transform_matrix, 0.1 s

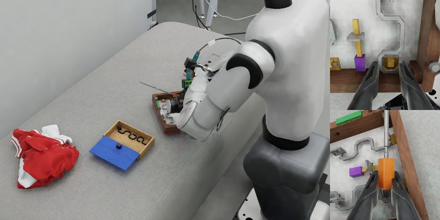R 282 -56 28, 63 60 -48, 60 -78 -19, 12. L 203 17 12, 21 -12 -97, -70 -71 -7, 19. Camera -232 934 895, 38 -67 -64, -87 -50 1
right matrix: 0.493 0.596 0.634 0.282 0.168 -0.780 0.603 -0.056 0.854 -0.191 -0.484 0.028; gripper: 0.012
left matrix: 0.680 -0.702 0.213 0.203 -0.695 -0.709 -0.119 0.017 0.235 -0.067 -0.970 0.012; gripper: 0.019

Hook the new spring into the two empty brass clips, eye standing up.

right gripper: 0.000
left matrix: 0.678 -0.701 0.221 0.201 -0.691 -0.710 -0.133 0.018 0.250 -0.063 -0.966 0.008; gripper: 0.000
